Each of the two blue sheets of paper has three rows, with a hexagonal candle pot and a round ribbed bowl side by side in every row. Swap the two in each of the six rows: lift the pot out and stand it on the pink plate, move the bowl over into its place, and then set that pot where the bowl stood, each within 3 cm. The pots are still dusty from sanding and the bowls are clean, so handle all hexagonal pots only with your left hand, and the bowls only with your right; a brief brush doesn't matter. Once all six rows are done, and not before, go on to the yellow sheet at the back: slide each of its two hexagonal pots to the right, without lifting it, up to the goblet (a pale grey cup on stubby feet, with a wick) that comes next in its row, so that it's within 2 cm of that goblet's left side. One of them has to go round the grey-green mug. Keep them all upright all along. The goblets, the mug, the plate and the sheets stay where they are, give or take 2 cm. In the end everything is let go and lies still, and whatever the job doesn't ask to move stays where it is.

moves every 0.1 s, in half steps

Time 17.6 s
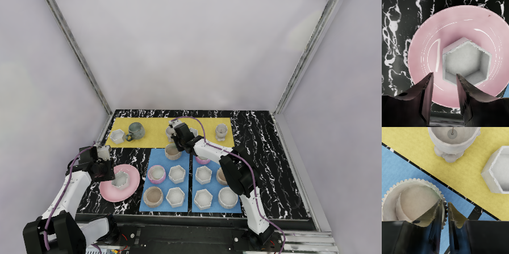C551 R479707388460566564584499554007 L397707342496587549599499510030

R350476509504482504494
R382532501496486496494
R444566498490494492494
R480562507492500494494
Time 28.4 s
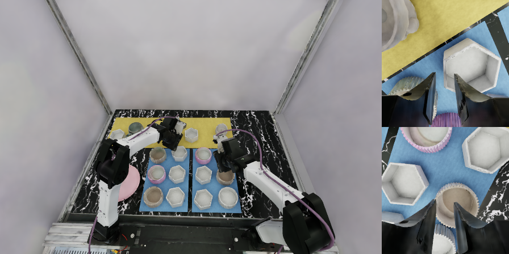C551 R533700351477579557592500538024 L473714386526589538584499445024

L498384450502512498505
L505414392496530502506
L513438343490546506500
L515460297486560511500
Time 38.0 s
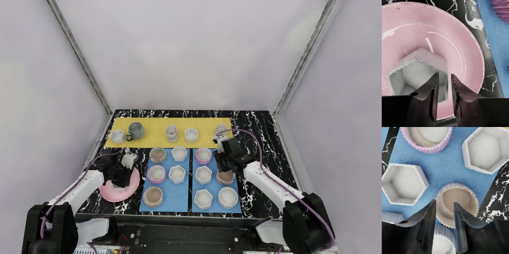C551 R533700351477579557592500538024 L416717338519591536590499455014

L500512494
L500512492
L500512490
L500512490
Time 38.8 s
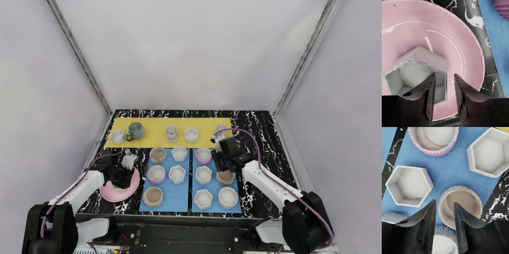C551 R527699351474578556590500543024 L416717337519592534590498456024

R340488449488464493500 L498406496500498500500
R327492442485464489500 L496384502504496500500
R327498438483464487506 L476408511504476500500
R331506437483466483506 L457438516502456498500
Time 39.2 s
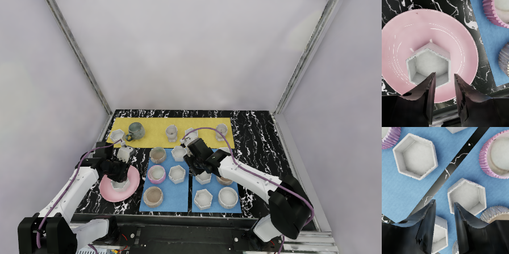C551 R496695344462581545577501564027 L415703340518590540591500459024

R335514437483466481506 L429468535504426496500
R339518437485466479500 L410478554508404496500
R347526437487466479500 L417484564510406498500
R355530438489466478500 L425482569514416501500
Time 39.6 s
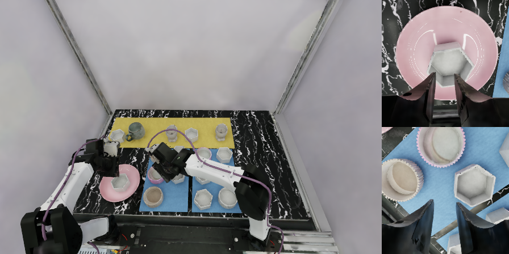C551 R468696337458584534564501577030 L405703344505591542600498492024

R396542447491472478500 L452482556512442503500
R432552457491478480500 L468484541506462504500
R483560469493486482500 L481482529506476504500
R505558478493492484500 L487482523506484504500
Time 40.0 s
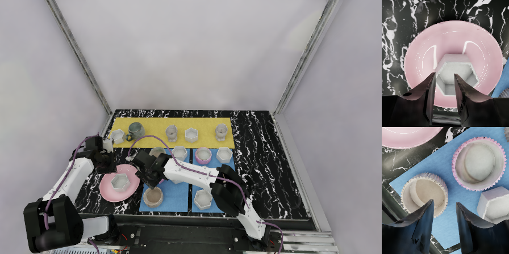C551 R451702332459587527555500584030 L400704348496590543599498512024

R513540485495494488500 L489480519506488504500
R513532485498494492500 L489480517506492504500
R513530485498494492500 L491480516506492504500
R513528485498494492500 L491480516506494504500
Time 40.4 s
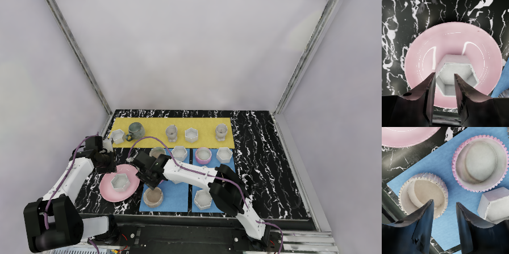C551 R451704332460588526554500584030 L400703349495590543599498514024

R513524487498496492500 L493482514506494502500
R511522487498496492500 L494490510
R511522487498496492500 L498498502
R511520487498496492500
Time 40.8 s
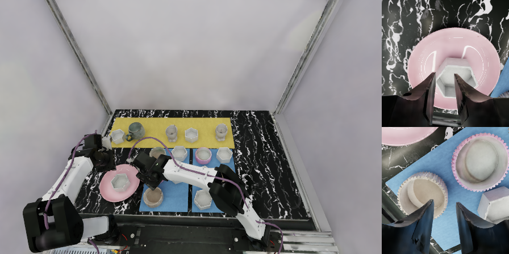C551 R452705332460588526554500584030 L399701350494589545599499516024

R509518488498496494500
R506512490
R502506494
hold
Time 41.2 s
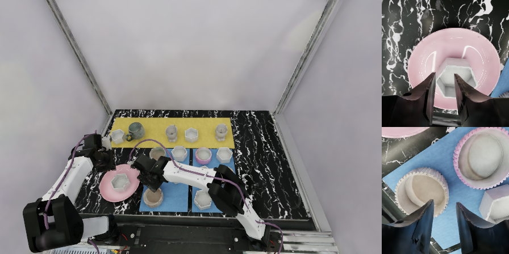C551 R453707330462589524553499585030 L399701350494589545599499517024

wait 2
R500508502
R500516500
R500542500502500504500
R502568500502500506500
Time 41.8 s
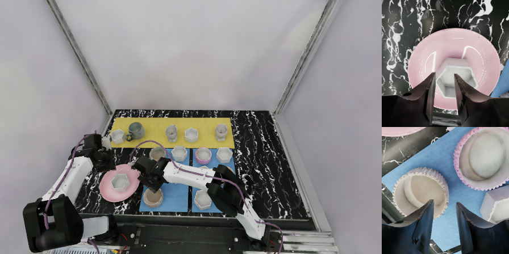C551 R454711330463590524553499585030 L399701351493589545599499517024

R500566500504500508500
R490542504504500510500
R478512511507500514500
R476498511507500512500
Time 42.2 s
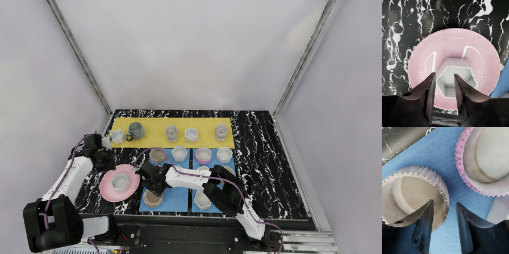C551 R455719329462589525553499585030 L399701351493589545599499517024

R484498509504500508500
R492500504
R494502502502500504470
R496502502500500502470
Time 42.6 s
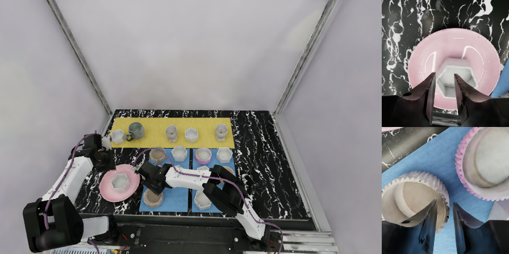C551 R454719330460588526553499585014 L399701351493589545599499517024

R498502500500500502480
R498502500500500502494
R498502500500500502494
R498502500500500502494
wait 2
R500490500
R500478500
R500444500
R502410500502500504494
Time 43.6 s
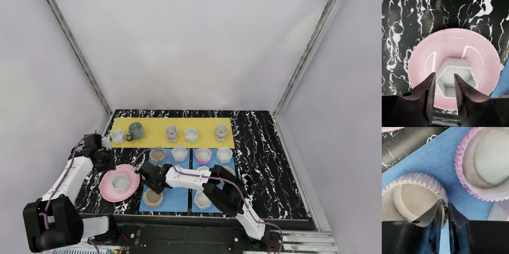C551 R454719330460588526553499585007 L399701351493589545599499517024

R528384499504504508494
R550360500507506514494
R596362500511512518494
R638384498511516518494
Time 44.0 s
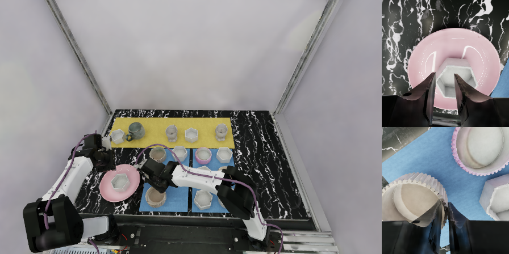C551 R462707327459587527553499585007 L399701350493589545599499517024

R644442504507518512494
R621486515506518508494
R561528519504510506494
R521554517502506502494
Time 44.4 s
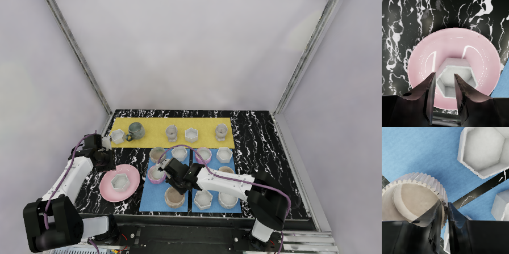C551 R482708325462588529559499581007 L399701350494589545599499517024

R495552518500502502494
R485550523500502504494
R487530521
R491510518502504506494
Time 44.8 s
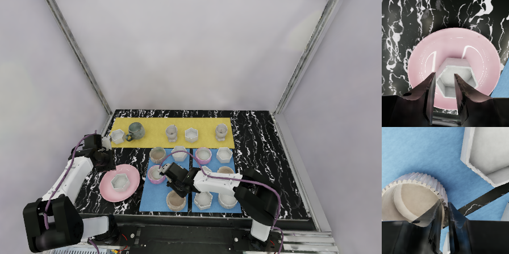C551 R482718326464589527559499581007 L399701350493589545599499517024

R491490518504504508494
R491486518504504508494
R495486516502504506494
R499488514
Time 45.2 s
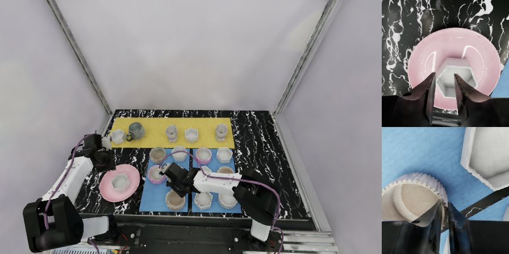C551 R481718326463588528559499581007 L399701350493589545599499517024

R499488514
R499488514
R499488512
R496488508
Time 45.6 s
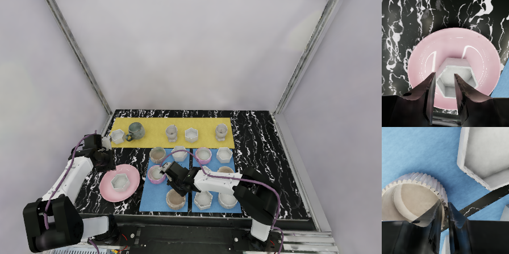C551 R482718327463588529560499580007 L399702350494589545599499517024

R494488506
R492488504
R492488504
R492488504
R494490504
R494490504
R494490504
R494490504
R494490502
R496492502
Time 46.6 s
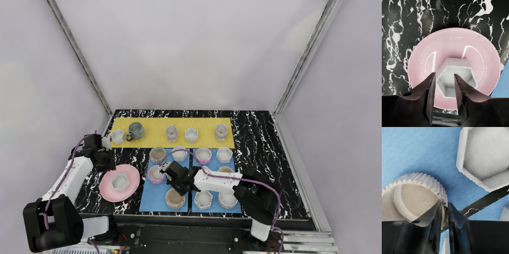C551 R481717328462588529560499580007 L399702350493589545599499517024

R498496500
hold
hold
hold
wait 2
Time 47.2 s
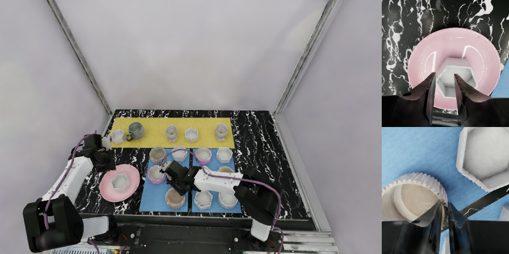C551 R481717328462588529560499580007 L399701350493589545599499517024

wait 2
R500506500 L506498496500506500500
R500510500 L512498491498512500500
R500516500 L541496470496540500500
R502522498 L568496449492566500500
R506522496500500496514 L593502428486588501500
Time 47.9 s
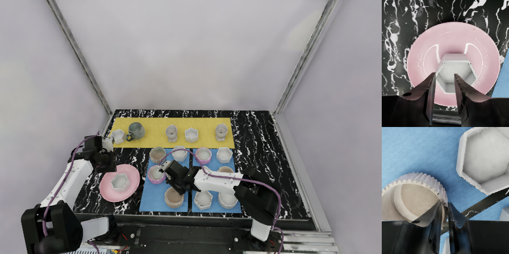C551 R480716329460586530560500580007 L403700347498589546600500503024

R508524494498500496506 L608508417484602501500
R512522491498500494517 L587522430484586501505
R516518489496500492508 L563532441484568501505
R521486485496500490508 L536540462486542499506
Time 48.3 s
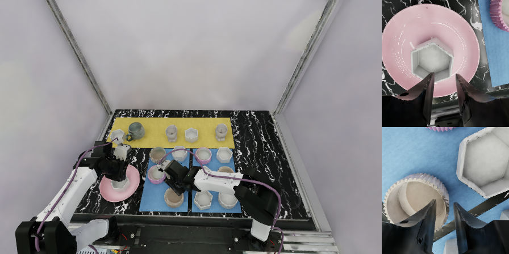C551 R479716329459585531560500580024 L414702339513591540594501465029

R523452483496500490500 L523542477490526498500
R527420485496500490500 L515534487494516496500
R530402489496502492500 L514522497498512496500
R557432515491510488500 L514510503500510496500
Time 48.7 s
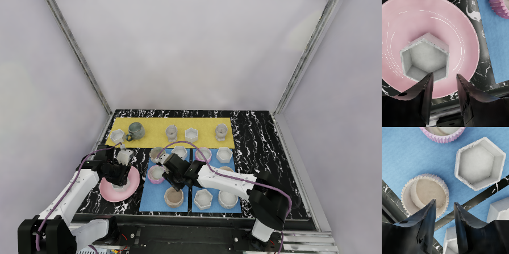C551 R478700330455582534560500580024 L415706336515592536592501461031

R588472542487520483500 L514506505500508496500
R624508587483534479500 L514506501498508496500
R643522616483540477500 L514506499496508496500
R646524630485542481500 L514506497496508496500
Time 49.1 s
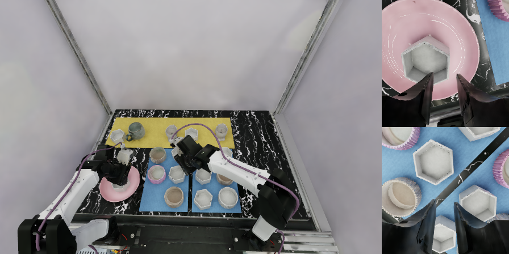C551 R493693347463583541576501565024 L415707337516592537592501460031

R640532636485540483500 L512506497496506496500
R634552630481538483500 L508504498
R628562626479536483500 L504502500
R602562598479528487500
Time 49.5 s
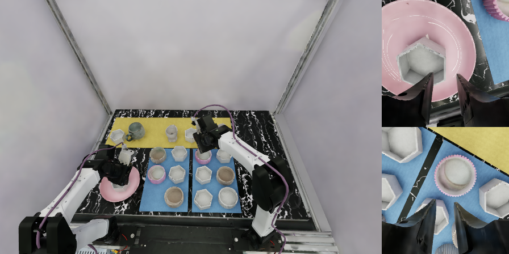C551 R513693373476584548590500543024 L416707337518592535591499458031

R581558568481520489500
R547550522481508489500
R524544497482500491500
R509542482482494491500
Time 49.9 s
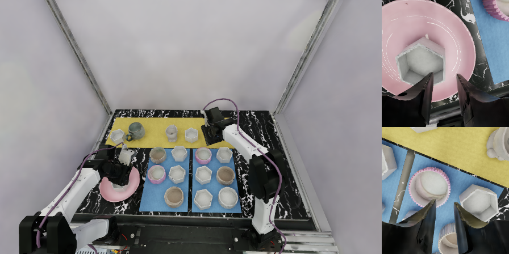C551 R521694382481585550594500535024 L416707337518592535591498457031

R507544478484494491500
R505546478484494491500
R505546478484494491500
R507544480484496491500
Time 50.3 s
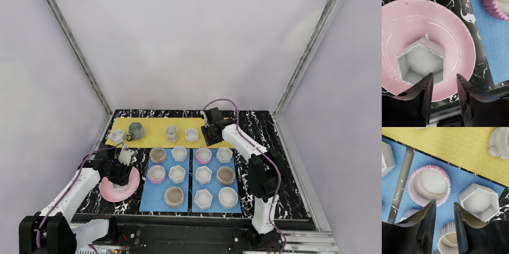C551 R522697381482586547593500536024 L416707337518592535591498457031

R505534484488496493500
R503518488492498496500
R502504494
hold
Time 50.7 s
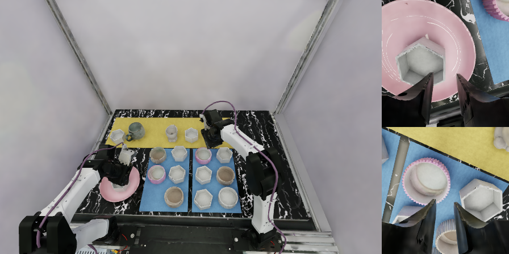C551 R522700379484589542593500537024 L416707337518592535591498457031

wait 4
L500508500502500500500
L500516502
L500542502508502498500
L498570502512502495500
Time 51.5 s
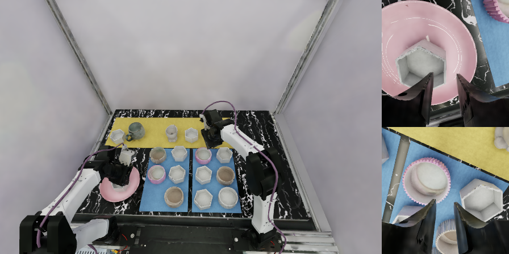C551 R522700379483589542593500538024 L417710337518592536590499457031

L498568502512502495500
L500548510514502495500
L501516524516502495500
L499506522512500495500
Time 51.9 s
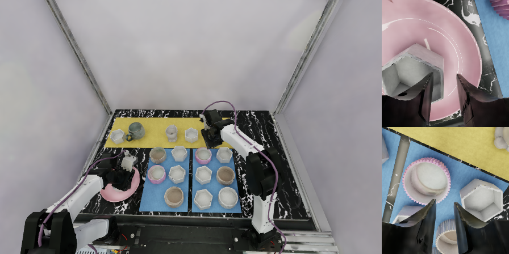C551 R522700379483589542593500538024 L417718336520590539590499456031

L499506512506500498500
L498508504
L498508498502500498469
L498508496500500498469
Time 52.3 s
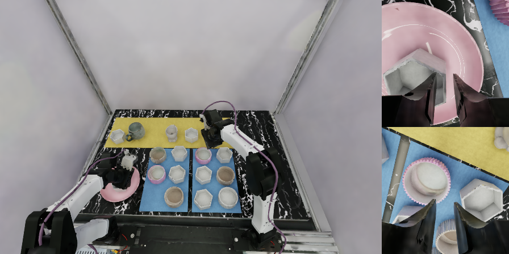C551 R522700379483589542593500538024 L417718338520589541590500456013

L498508496500500498480
L500508492
L502508492
L502508492
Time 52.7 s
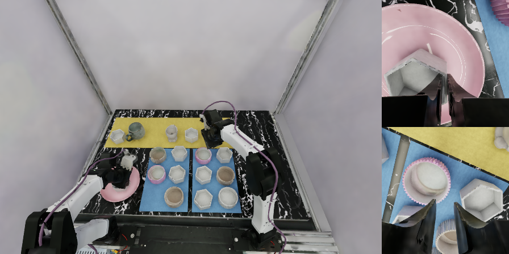C551 R522700379483589542593500538024 L417718338520589542590500456004

L502508492
L502508492
L502496492
R500496502 L502486492
R498496502 L502444492
R498496502 L502400492
L500374498
L500368506
